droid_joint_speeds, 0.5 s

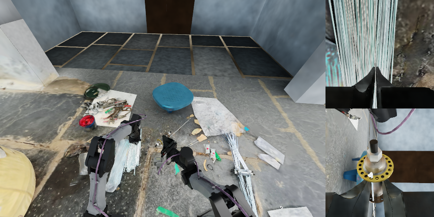R joints 24 81 28 50 -26 -90, 363 -43 219, 64 76 -5, 5 2 100, 17. L joints -13 127 96 -45 -4 -18, 439 153 26, 27 2 -96, 9 -100 0, 1. Camera -44 -53 876, 70 2 -71, 3 -100 0

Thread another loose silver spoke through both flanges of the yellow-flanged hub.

[0.00, 0.00, 0.00, 0.00, 0.00, 0.00, 1.00, -0.05, -0.38, 0.05, -0.42, 0.06, 0.20, 1.00]
